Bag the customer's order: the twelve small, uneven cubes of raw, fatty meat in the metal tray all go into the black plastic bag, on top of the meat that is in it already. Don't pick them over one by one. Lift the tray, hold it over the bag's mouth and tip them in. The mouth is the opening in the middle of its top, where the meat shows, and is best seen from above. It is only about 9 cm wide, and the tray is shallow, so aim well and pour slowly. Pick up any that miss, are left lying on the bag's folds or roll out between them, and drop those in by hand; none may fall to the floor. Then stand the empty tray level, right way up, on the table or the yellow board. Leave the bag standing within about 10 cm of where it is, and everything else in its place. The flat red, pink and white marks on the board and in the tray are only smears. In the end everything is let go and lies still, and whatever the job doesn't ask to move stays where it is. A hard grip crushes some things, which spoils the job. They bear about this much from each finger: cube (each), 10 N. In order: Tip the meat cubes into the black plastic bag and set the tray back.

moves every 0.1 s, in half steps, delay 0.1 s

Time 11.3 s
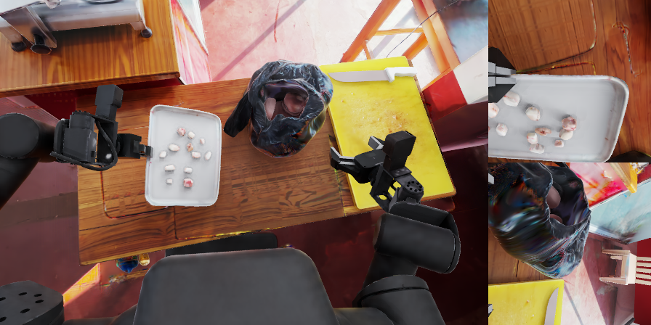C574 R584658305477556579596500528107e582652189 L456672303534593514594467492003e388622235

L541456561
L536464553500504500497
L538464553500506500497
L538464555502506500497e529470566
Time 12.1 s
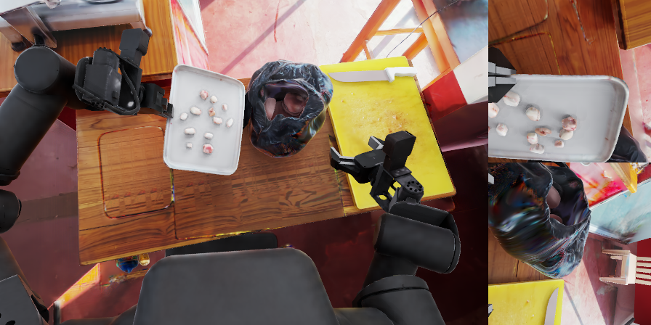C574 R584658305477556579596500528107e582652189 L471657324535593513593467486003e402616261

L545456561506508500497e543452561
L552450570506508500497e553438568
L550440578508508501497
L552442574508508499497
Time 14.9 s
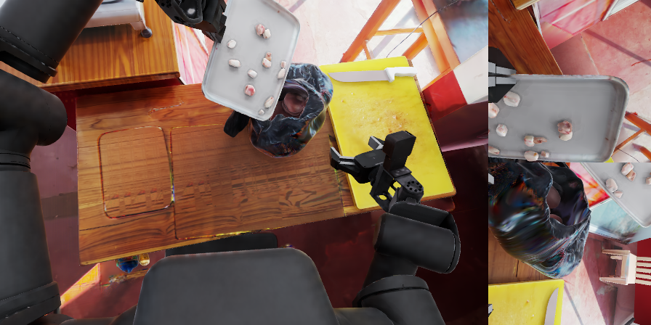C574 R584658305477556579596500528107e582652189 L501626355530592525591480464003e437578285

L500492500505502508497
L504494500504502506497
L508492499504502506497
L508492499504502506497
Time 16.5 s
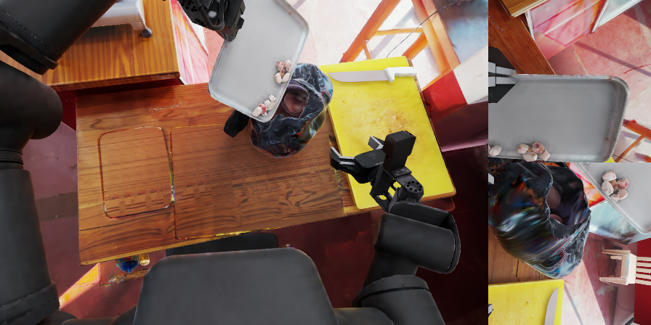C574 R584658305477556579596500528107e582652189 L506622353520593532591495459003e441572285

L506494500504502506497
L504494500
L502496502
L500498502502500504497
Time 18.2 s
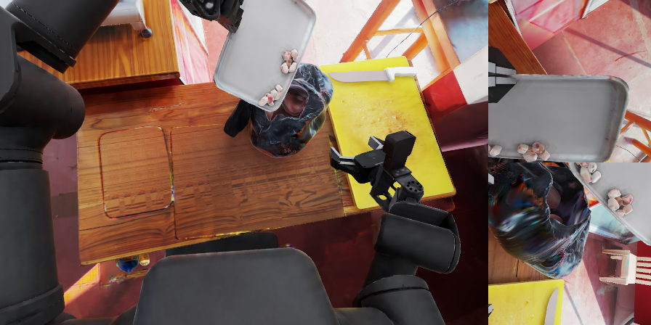C574 R584658305477556579596500528107e582652189 L509626363533589531588483456003e448573286

L506514524501504488497
L506510520503504490497
L505510516505504490497
L507508515505506490497
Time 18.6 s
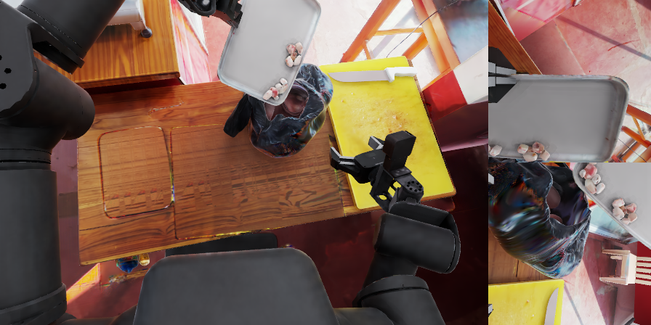C574 R584658305477556579596500528107e582652189 L511628367541585532585477452003e449574286

L503508516505506490497e490504501
L507508515505506490497
L503508516505506490497
L503506516505504492497
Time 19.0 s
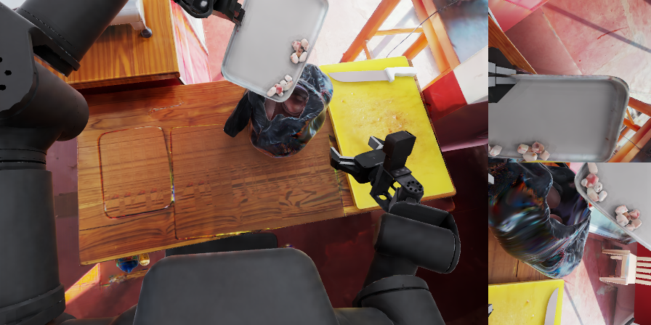C574 R584658305477556579596500528107e582652189 L512629371549580533580473447003e447575286

L503508512505504492497
L504504506506504494497
L502500504506504496497
L504496502508504495497
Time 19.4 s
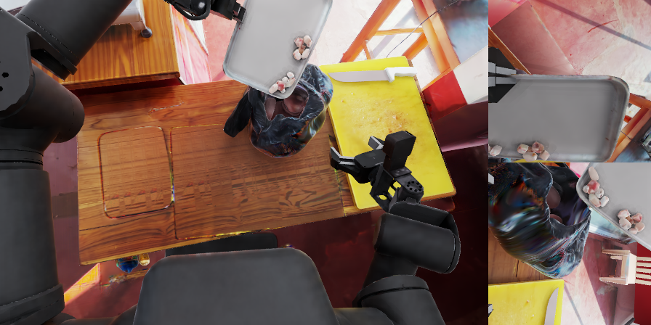C574 R584658305477556579596500528107e582652189 L513629373554577535578472444003e444577286

L504494500508504495497
L502496498508504495497
L504494500508504495497
L504494500508504497497
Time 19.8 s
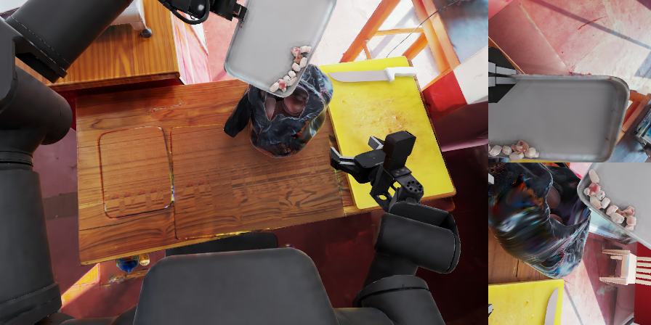C574 R584658305477556579596500528107e582652189 L514628372557573538575473440003e440578286

L504492500508504497497
L504492498508504495497
L502494500508504495497
L502494500508504495497
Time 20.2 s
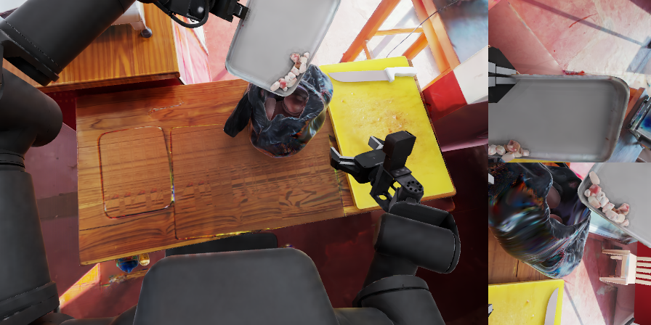C574 R584658305477556579596500528107e582652189 L515627372559570541573475436003e436579285

L504494498508504495497
L504494496508504495497
L504492496508504497497
L502490496510502497497
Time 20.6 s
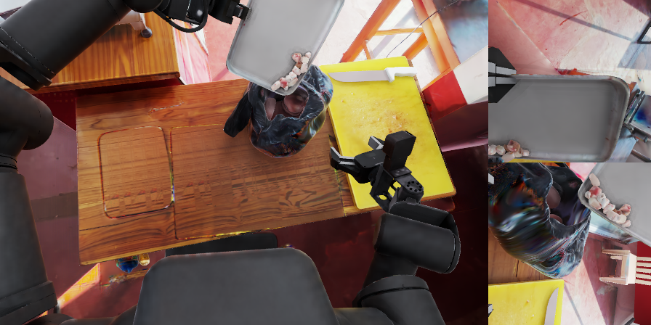C574 R584658305477556579596500528107e582652189 L516626372562566542570477433003e432580284

L502490494510502497497
L501492492510502497497
L501490492510502497497
L501490492510504495497
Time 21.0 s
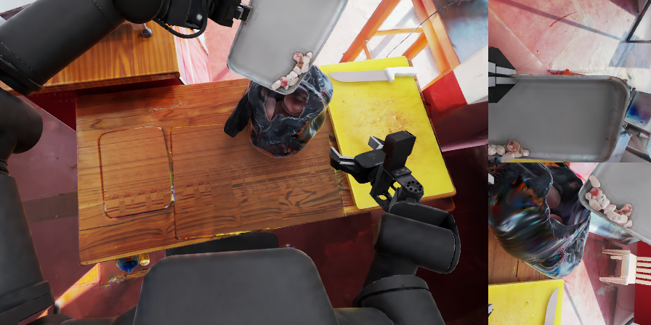C574 R584658305477556579596500528107e582652189 L517624370563562546569482430003e428582283

L502490494510504497497
L501492492510502497497
L501490492510502497497
L499492492510504497497
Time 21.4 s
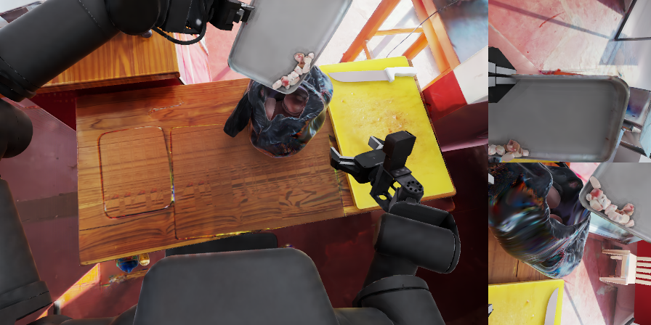C574 R584658305477556579596500528107e582652189 L517622369565558549567485427003e424583282

L499490492510502497497
L499492492510502495497
L500492494510502495497e483520493
L500494494508502497497
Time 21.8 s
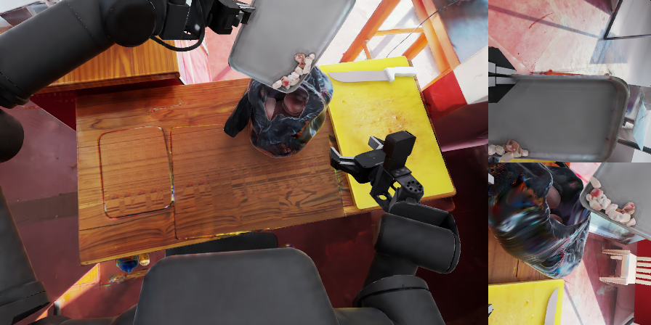C574 R584658305477556579596500528107e582652189 L517621367567553552565490425003e420585281

L499494492508504497497
L499492492510504497497
L497494492508502497497
L497494490508502497497
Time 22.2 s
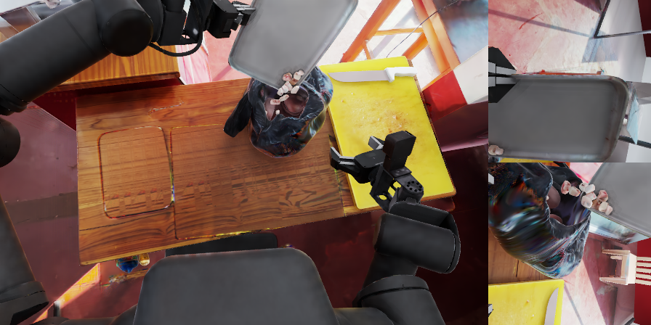C574 R584658305477556579596500528107e582652189 L517620366569549553563493423003e417587280

L497494492508502497497
L497494492508502497497
L499494490510502497497
L497496490510502497497
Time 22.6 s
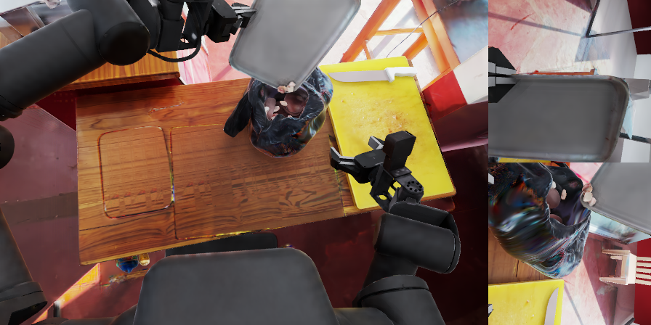C574 R584658305477556579596500528107e582652189 L517618364571544555562497422003e415588278

L497498490508502499497
L497498490508502499497
L497496490508502497497
L497498490508502497497
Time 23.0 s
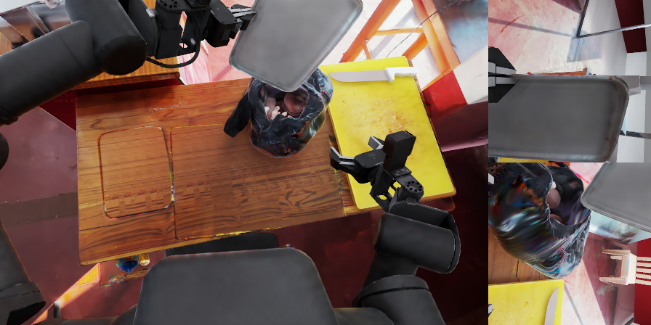C574 R584658305477556579596500528107e582652189 L517617362573540556560501420003e412590277

L497498490508502499497
L497498490508502499497
L497498490508502497497
L497498488510502497497
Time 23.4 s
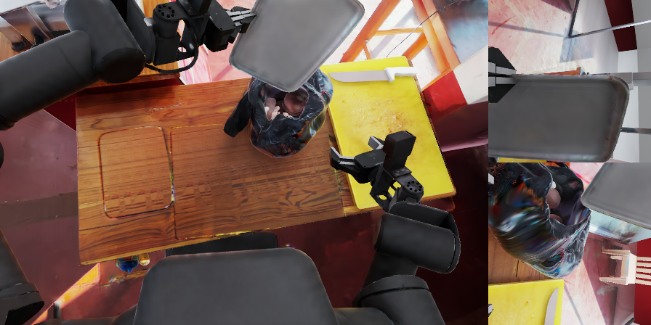C574 R584658305477556579596500528107e582652189 L517616360574536557559505419003e410591275

L497496484514502499497
L498494478518504499497
L500494472520508498497
L498496472520508498497e479526482
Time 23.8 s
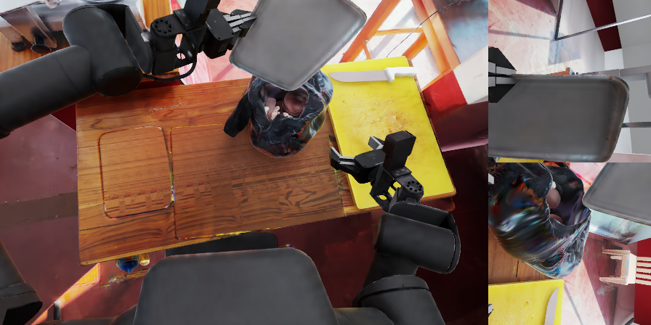C574 R584658305477556579596500528107e582652189 L517615356577528558556515419003e406593273

L498498474518506499497e483526483
L498496480514504497497
L499496484512504497497
L497498488510502497497
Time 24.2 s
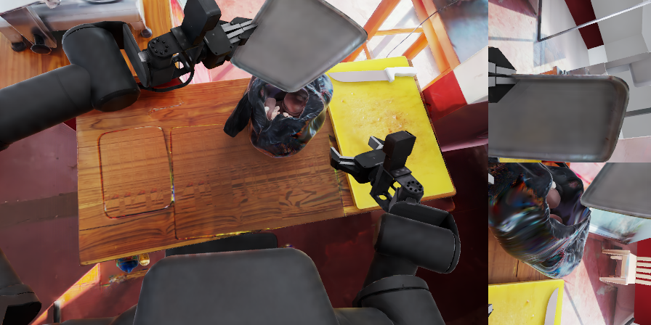C574 R584658305477556579596500528107e582652189 L517614352579520558553524419003e404597270

L497500488508502499497
L499500488508502499497
L497500492506502500497
L497502492506502500497
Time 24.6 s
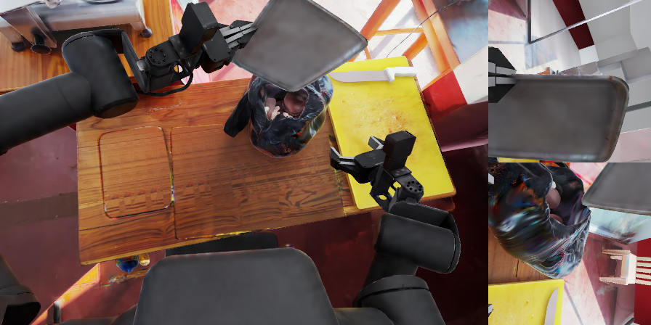C574 R584658305477556579596500528107e582652189 L517614349580517557552528419003e402598269

L497498492508502499497
L499500492
hold
hold
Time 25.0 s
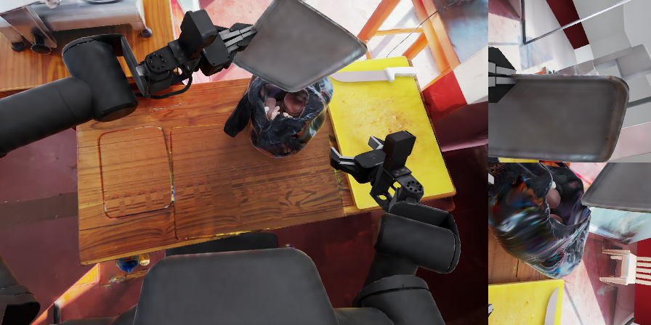C574 R584658305477556579596500528107e582652189 L517613348581515557551530419003e401598268

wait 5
L494502498496498500497
L488506497490494499497
L473510492480490500497
L465512489472486500497
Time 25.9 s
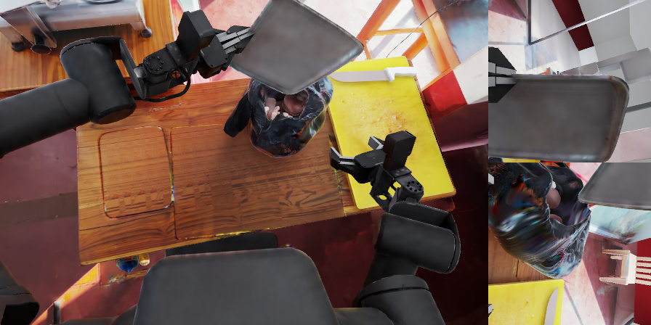C574 R584658305477556579596500528107e582652189 L514616347578520559554523419003e400597267

L457514487468484500497
L457518483466484501497
L453524484466484501497
L453528484466486499497
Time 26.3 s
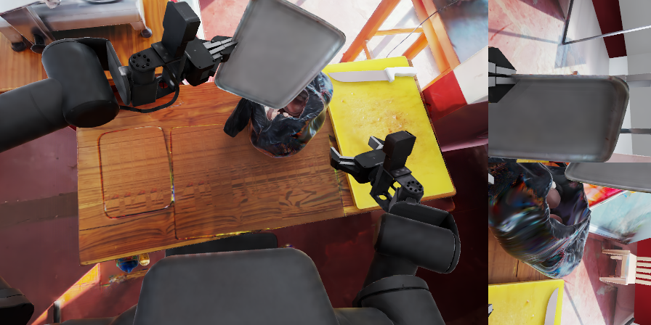C574 R584658305477556579596500528107e582652189 L505621344571536561564503423003e395595263

L449536484466486499497
L448540482466486499497e480508477
L469522488480492500497e489510485
L471526488480492498497
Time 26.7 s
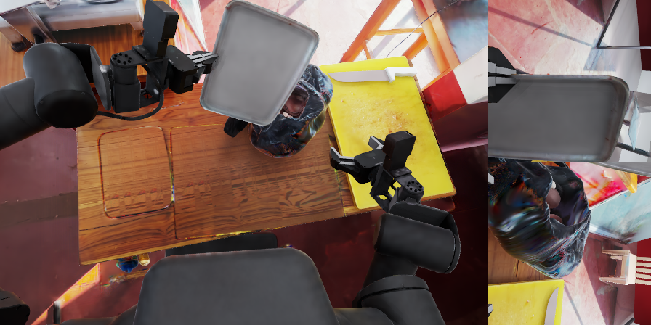C574 R584658305477556579596500528107e582652189 L496629341566548558571487430003e391595259

L460540481472490498497
L465536489478492500497
L467534486478492498497
L460546479472490496497
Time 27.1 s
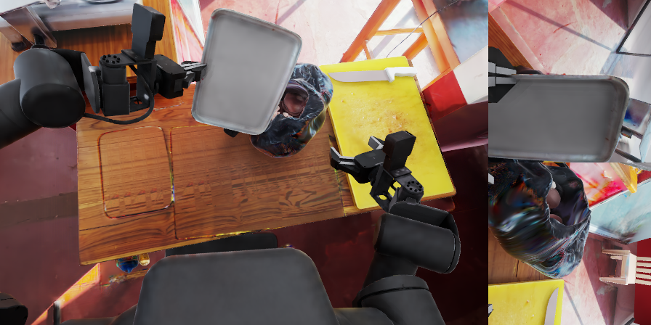C574 R584658305477556579596500528107e582652189 L490635337564556553574474438003e389595256

L461542485476492500497
L464542481476492500497
L462546475472492496497
L460546479476492498497
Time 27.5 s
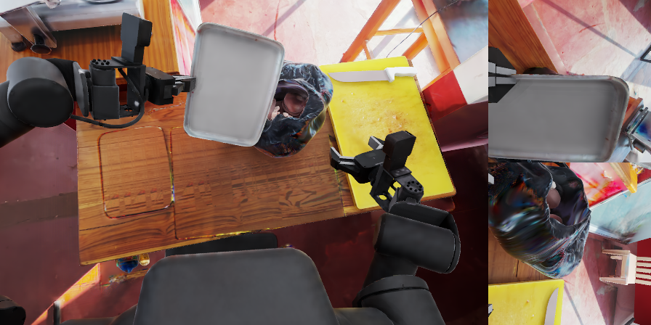C574 R584658305477556579596500528107e582652189 L481644333561565545577462449003e387596253

L462546479476492498497
L462550473472492496497
L462550473474494496497e493516485
L464550473476494496497e495518484
